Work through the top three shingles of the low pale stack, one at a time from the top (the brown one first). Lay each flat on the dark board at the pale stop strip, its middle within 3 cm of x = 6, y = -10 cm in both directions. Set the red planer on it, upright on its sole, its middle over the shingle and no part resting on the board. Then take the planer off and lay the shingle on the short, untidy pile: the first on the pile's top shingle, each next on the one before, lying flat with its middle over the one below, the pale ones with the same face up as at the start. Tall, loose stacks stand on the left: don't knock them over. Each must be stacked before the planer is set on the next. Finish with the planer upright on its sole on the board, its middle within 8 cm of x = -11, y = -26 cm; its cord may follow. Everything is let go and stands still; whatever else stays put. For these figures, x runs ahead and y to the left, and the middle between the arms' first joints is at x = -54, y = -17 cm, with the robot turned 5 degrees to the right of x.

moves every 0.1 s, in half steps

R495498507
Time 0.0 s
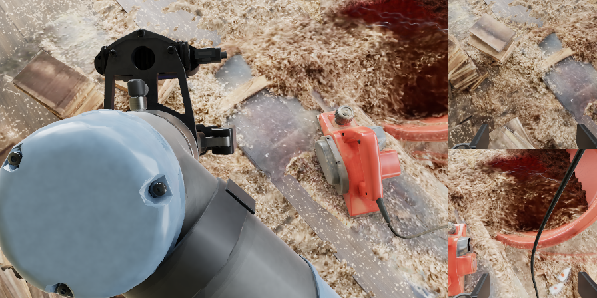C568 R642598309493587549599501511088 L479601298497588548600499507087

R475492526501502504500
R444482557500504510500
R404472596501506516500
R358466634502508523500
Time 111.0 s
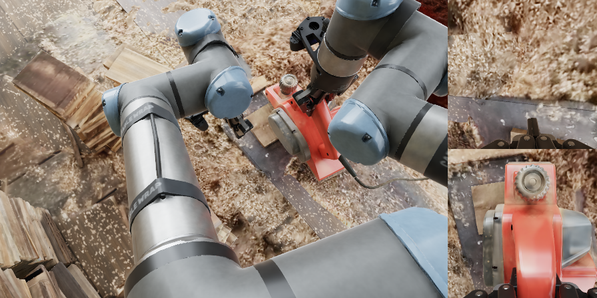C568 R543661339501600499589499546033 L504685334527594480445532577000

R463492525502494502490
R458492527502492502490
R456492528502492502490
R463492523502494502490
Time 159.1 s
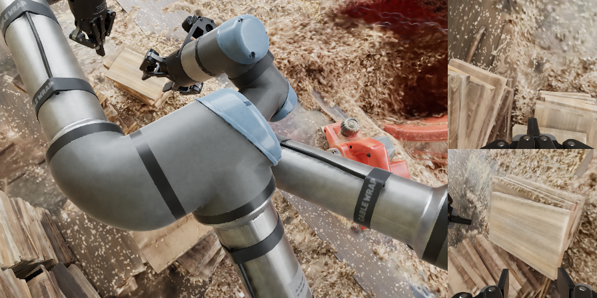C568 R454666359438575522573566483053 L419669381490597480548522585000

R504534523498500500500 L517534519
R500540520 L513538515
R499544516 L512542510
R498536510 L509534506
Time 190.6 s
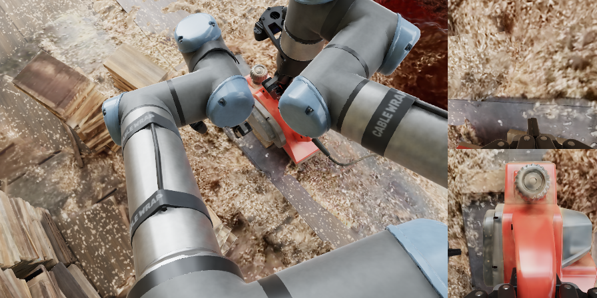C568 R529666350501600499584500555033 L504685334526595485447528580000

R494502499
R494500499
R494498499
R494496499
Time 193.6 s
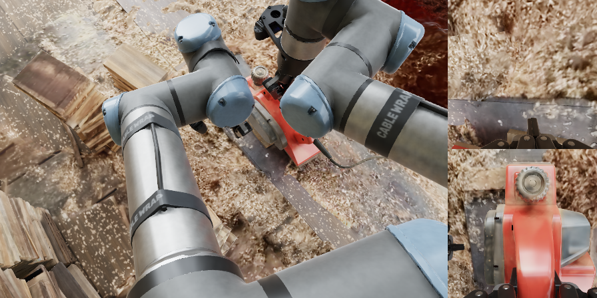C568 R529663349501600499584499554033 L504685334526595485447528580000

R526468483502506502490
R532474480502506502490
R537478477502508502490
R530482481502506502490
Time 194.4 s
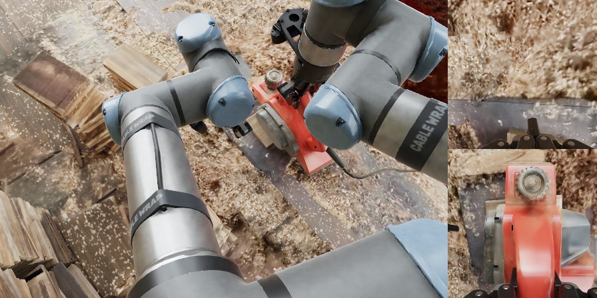C568 R537660343501600499586499550033 L504685334526595485447528580000

R530486481502506502490
R530486481502506502490
R532488480502506502490
R535488478504508503490
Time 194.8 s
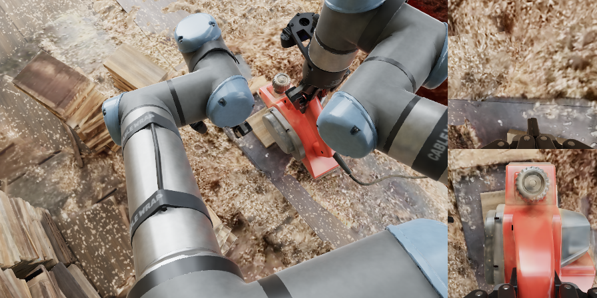C568 R540660340501600499588499548033 L504685334526595485447528580000

R537488477504508503490
R530488481504506503490
R532488482502506502490
R532488482502506502490
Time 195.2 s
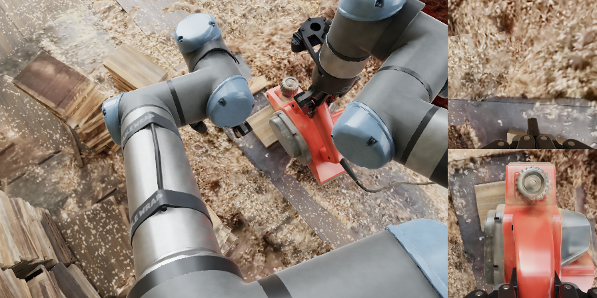C568 R544660337501600499589499546033 L504685334526595485447528580000

R535490478502508502490
R537490477502508502490
R530490481502506502490
R530490481502506502490
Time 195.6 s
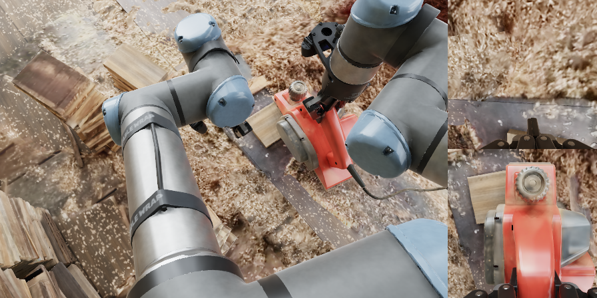C568 R548660334501600499590499543033 L504685334526595485447528580000

R532490480502506502490
R535490478502508502490
R537490475502508502490
R530490481502506502490
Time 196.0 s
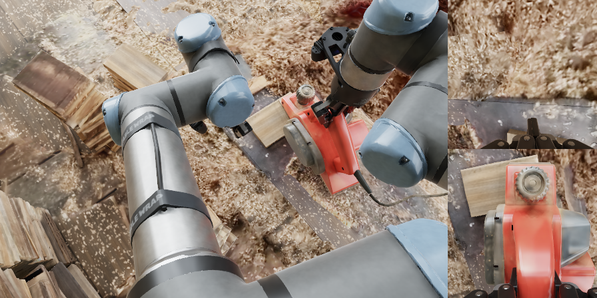C568 R552659331501600499591499541033 L504685334526595485447528580000

R530492479502506502490
R530492479502508502490
R535492478502508502490
R537492477502508502490
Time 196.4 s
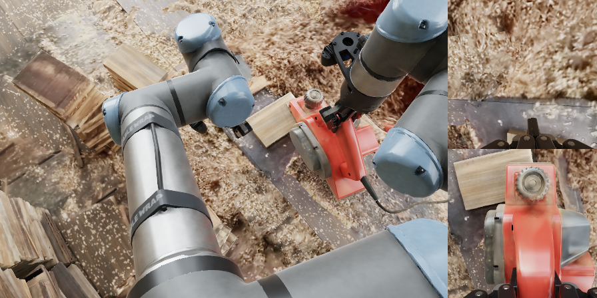C568 R556659328501600499592499538033 L504685334526595485447528580000

R530492481502506502490
R530492481502506502490
R530492479502506502490
R535492478502508502490
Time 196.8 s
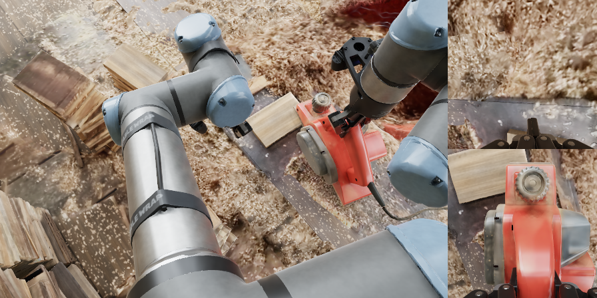C568 R560659325501600499593500536033 L504685334526595485447528580000

R537494475502508502490
R530494481502506502490
R530494479502506502490
R530494479502506502490
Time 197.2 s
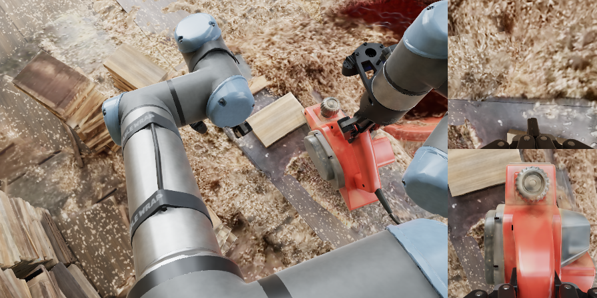C568 R564660322501600499594500533033 L504685334526595485447528580000

R533496478502508502490
R537496475502508500490
R530496481502506500490
R530496481502506500490
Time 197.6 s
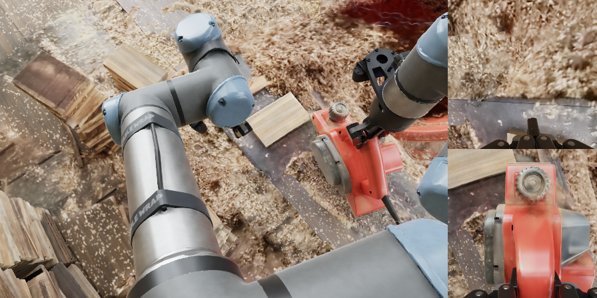C568 R568660319501600499595499531033 L504685334526595485447528580000

R532498480504506503490
R535500478502508502490
R537500477504508503490
R530500481502506502490
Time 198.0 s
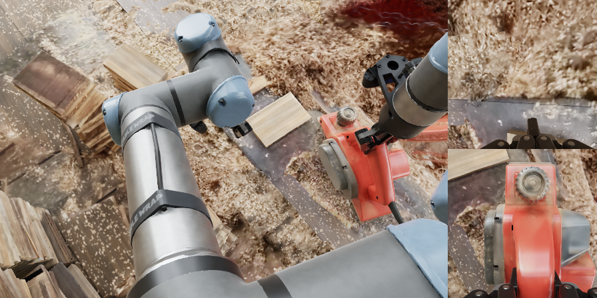C568 R572661316501600499596499528033 L504685334526595485447528580000

R523510486502506502490
R518518489
R516528491
R514528492
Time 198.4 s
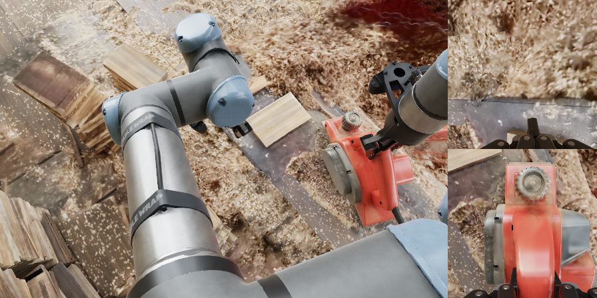C568 R574663314501600499596499527033 L504685334526595485447528580000

R509524496 L509502498503500505500
R506520499 L515504497504502509500
R502514500 L523506496506502513500
R502510502 L527506495507502518500
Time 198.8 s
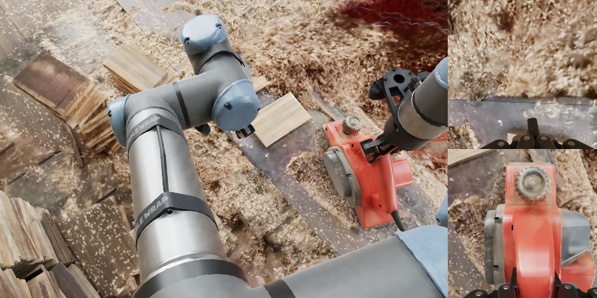C568 R575666313501600499596500526033 L505686334523596486447525581000

R502510502 L529508495506502520500
R499508504 L531508496508502520500
R499506504 L531508496508502520500
R499506504 L531508496508502520500
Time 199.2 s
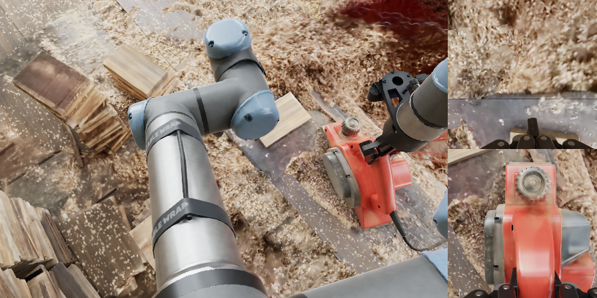C568 R575668313501600499596500526033 L509687334515598489446518582000

R499504504 L531508496508502522500
L531508496508502522500
R502500502502502500520 L523506496507500516500
R502498502502502500520 L517504497504500511500
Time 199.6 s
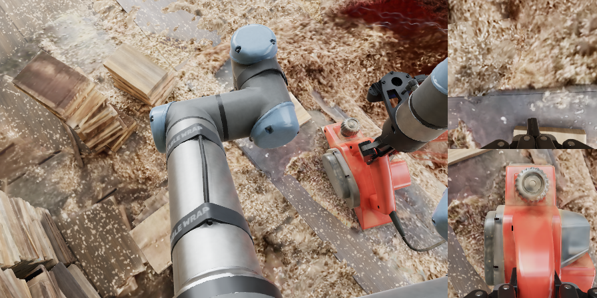C568 R575668314500600499597500526033 L512688333507599492445511583000

R502498502502502500520 L509502498503500507500
R502496502502502500520 L504502499
R502488500500500500513
R502480498
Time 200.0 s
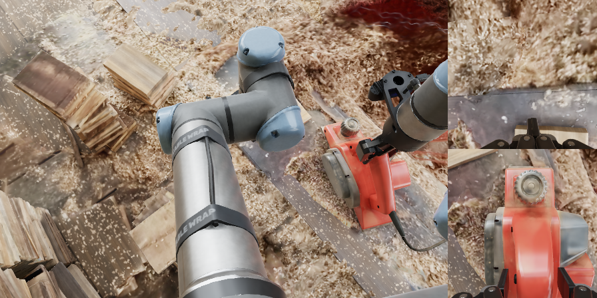C568 R575667314500600500597500525053 L513688333505600492445509583000

R500470498
R500460500
R500456500
R500452500
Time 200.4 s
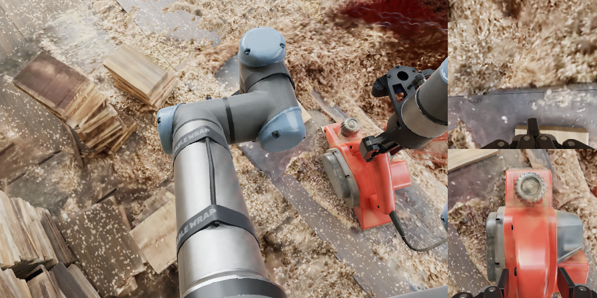C568 R575663314500600500597500525052 L513688333505600493445509583000

R500452500
R500452498
R500456498
R500460498
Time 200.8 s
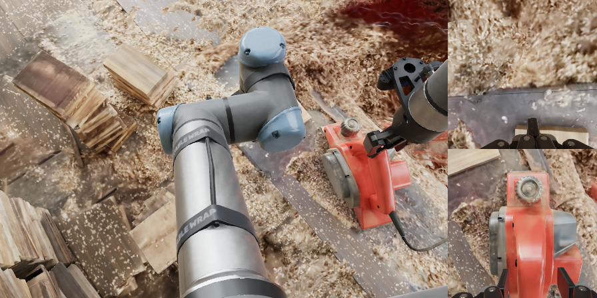C568 R575658314500600500597500525052 L513688333505600493445509583000

R498462500
R498466500
R498468500
R498472500
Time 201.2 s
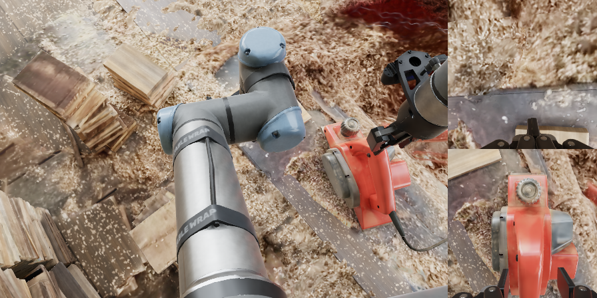C568 R575654314500600500597500525052 L513688333505600492445509583000

R500474498
R500478498
R500480498
R500482498
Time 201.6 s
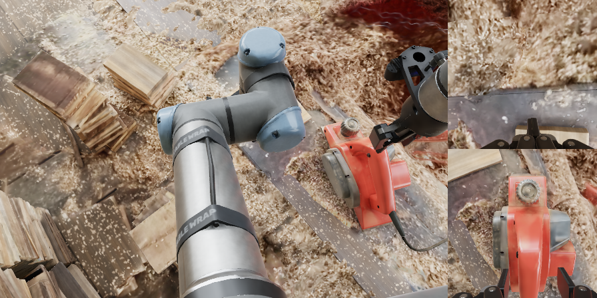C568 R575651314500600500597500525052 L513688333505600492445509583000

R498484500
R498484500
R498486500
R498488500
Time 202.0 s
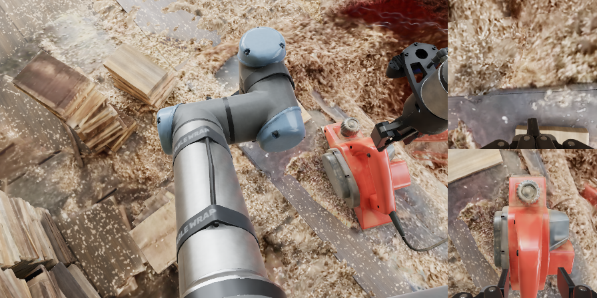C568 R575649314500600500597500525052 L513688333505600492445509583000

R500488498
R500490498
R500490498
R500490498
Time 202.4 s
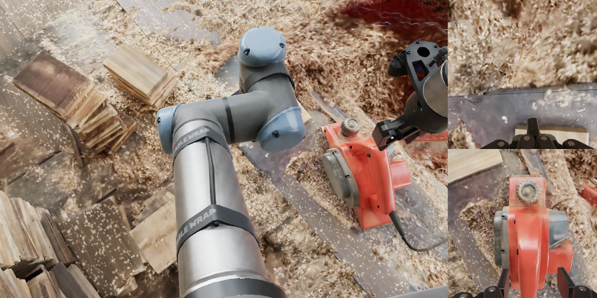C568 R575648314500600500597500525052 L513688333505600492445509583000

R498490500
R498490500
R498490500
R498492500
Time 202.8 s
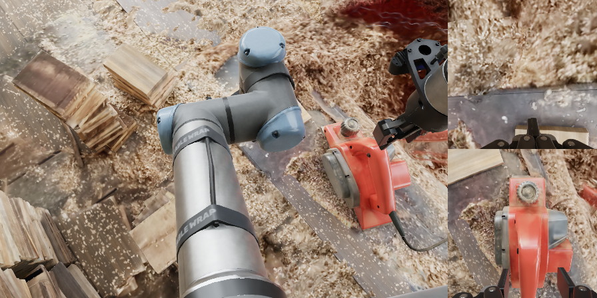C568 R575647314500600500597500525052 L513688333505600493445509583000

R500492498
R500492498
R500492498
R500492498
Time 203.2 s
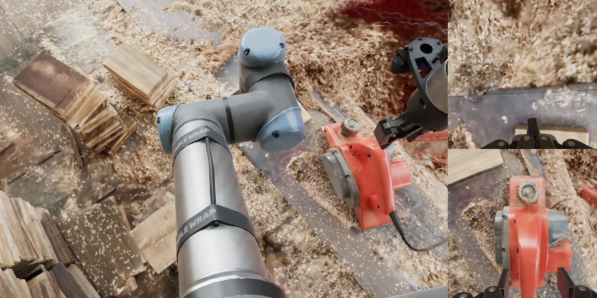C568 R575646314500600500597500525052 L513688333505600493445509583000

R498494500
R498496500
hold
hold
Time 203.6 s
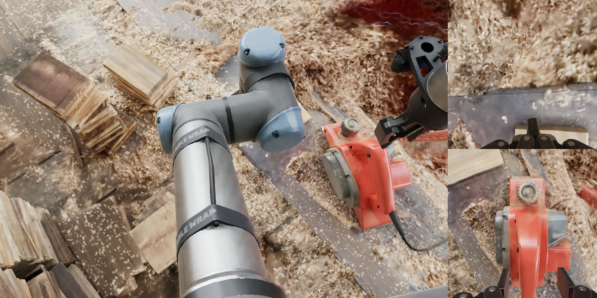C568 R575645314500600500597500525052 L513688333505600493445509583000

R493504503498498502500
R474518517491494506500
R445540540483488515500
R415566569475480526500
R391592599469474537500
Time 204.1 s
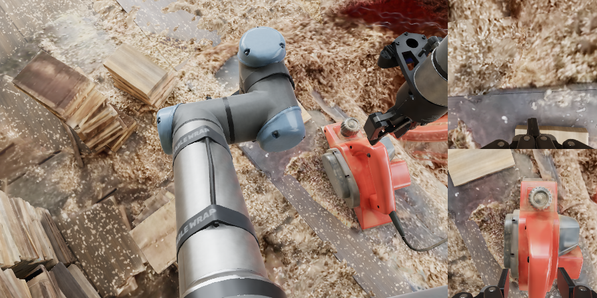C568 R569649318495600494595507529052 L513688333505600493445509583000

R378618627467470547500
R375640651467466557500
R386656668470466563500
R418626633478474551500
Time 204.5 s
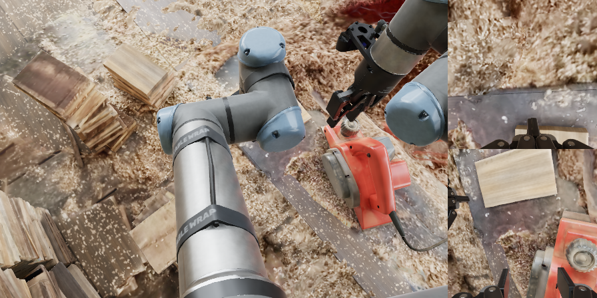C568 R556662332479596480588528538052 L513688333505600493445509583000

R434628632484478552500
R452622623489482549500
R464616615493484548500
R476596593494488540500
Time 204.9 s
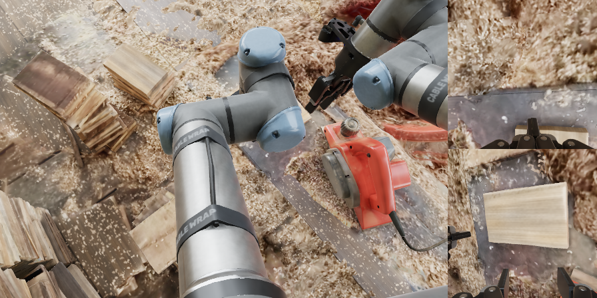C568 R548679349459586470575550543052 L513688333505600493445509583000

R486568564497492528500
R493542537499494516500
R496522520500496508500
R498512510
